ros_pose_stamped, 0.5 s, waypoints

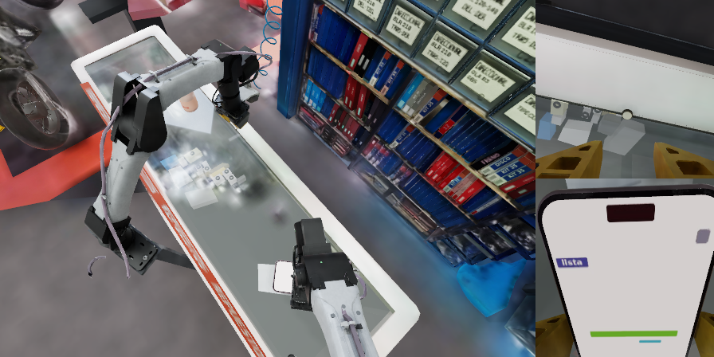R 187 -151 57, -1 -1 -100, -89 -45 1, 75. L 467 276 46, -3 0 -100, -7 -100 0, 30. Camera 120 -89 724, 33 22 -92, 56 -83 0
right_pose: {position: {x: 0.1874, y: -0.1513, z: 0.0567}, orientation: {x: 0.853, y: -0.522, z: -0.004, w: 0.005}}
right_gripper: {position: 0.0748}
left_pose: {position: {x: 0.4668, y: 0.2759, z: 0.0455}, orientation: {x: -0.999, y: 0.036, z: 0.014, w: 0.001}}
left_gripper: {position: 0.0304}

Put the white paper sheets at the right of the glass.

right_pose: {position: {x: 0.1914, y: -0.1535, z: 0.0306}, orientation: {x: 0.849, y: -0.529, z: -0.003, w: 0.005}}
right_gripper: {position: 0.0577}
left_pose: {position: {x: 0.4677, y: 0.2773, z: 0.0249}, orientation: {x: -0.999, y: 0.036, z: 0.011, w: -0.001}}
left_gripper: {position: 0.0299}
